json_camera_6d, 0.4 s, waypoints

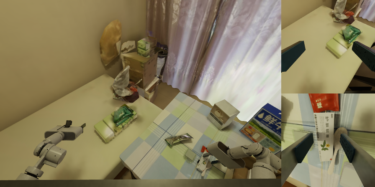R 430 413 843, -23 54 81, 74 64 -21, 52. L -419 206 872, -1 -8 100, 100 3 1, 94. Base. Camera 949, 0 -71 -71
{"right": {"position": [0.430, 0.413, 0.843], "rotation": [0.633, -0.549, 0.546, 0.739, 0.638, -0.215], "gripper": 0.052}, "left": {"position": [-0.419, 0.206, 0.872], "rotation": [0.034, -0.996, -0.080, 0.999, 0.033, 0.014], "gripper": 0.094}, "base": [0.000, 0.000, 0.000]}

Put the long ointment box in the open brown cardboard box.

{"right": {"position": [0.425, 0.425, 0.861], "rotation": [0.633, -0.549, 0.546, 0.739, 0.638, -0.215], "gripper": 0.053}, "left": {"position": [-0.419, 0.206, 0.872], "rotation": [0.035, -0.996, -0.081, 0.999, 0.034, 0.013], "gripper": 0.094}, "base": [0.000, 0.000, 0.000]}
